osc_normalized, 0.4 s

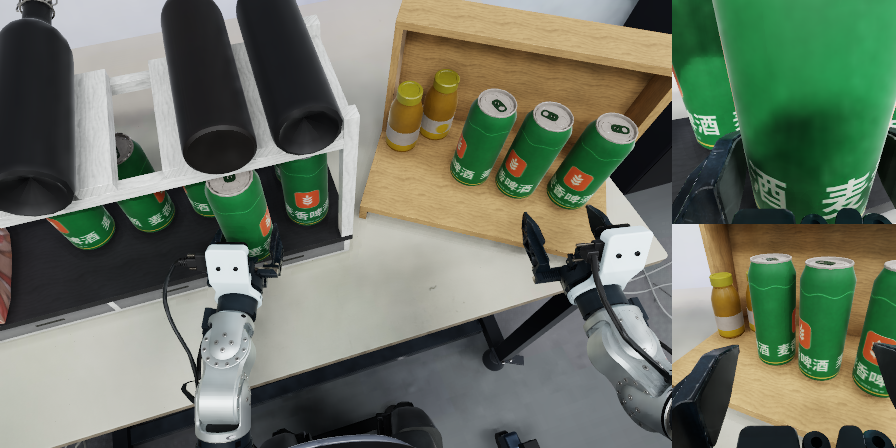R 312 -315 185, 100 -3 -7, -3 -100 -2, 79. L 391 77 123, 98 -18 -7, -18 -98 2, 66. Camera 64 9 681, 49 -8 -87, -16 -99 0

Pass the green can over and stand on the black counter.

[0.021, -0.270, -0.002, 0.007, 0.087, -0.189, -0.83, 0.143, 0.026, -0.014, 0.003, 0.003, 0.134, -0.22]
